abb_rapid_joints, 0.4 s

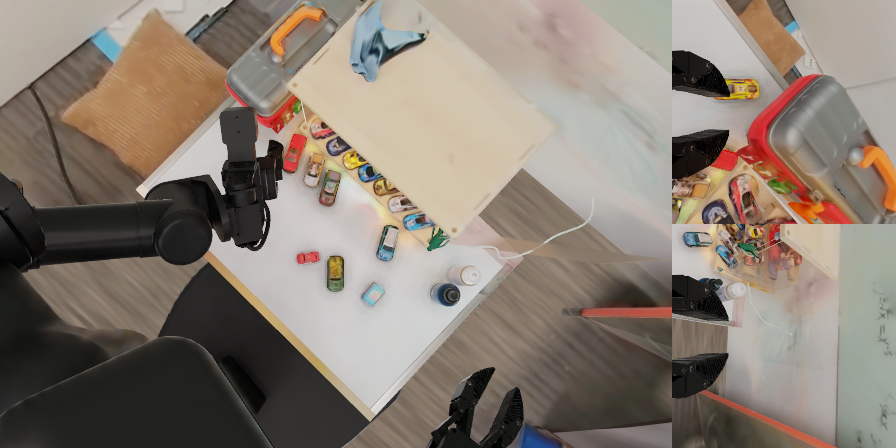R joints 29 -75 43 -135 -45 -12 -51, 269 -227 257, 81 11 -58, 15 -99 2, 35. L joints 20 27 -30 -102 67 -10 68, 253 289 66, 35 42 -84, 77 -63 0, 36. Camera 208 26 1097, 6 7 -100, 74 -67 -1
T_ROB_R: MoveAbsJ [29.4,-74.7,43.2,-134.8,-44.7,-11.7,-51.1], vmax, fine, tool0;
T_ROB_R: g_MoveTo 35.3;
T_ROB_L: MoveAbsJ [20.3,27.2,-29.8,-101.5,66.8,-9.5,68.0], vmax, fine, tool0;
T_ROB_L: g_MoveTo 36.1;

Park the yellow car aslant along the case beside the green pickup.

T_ROB_R: g_MoveTo 36.4;
T_ROB_L: MoveAbsJ [21.7,28.1,-27.9,-100.8,68.3,-10.9,66.8], vmax, fine, tool0;
T_ROB_L: g_MoveTo 36.7;
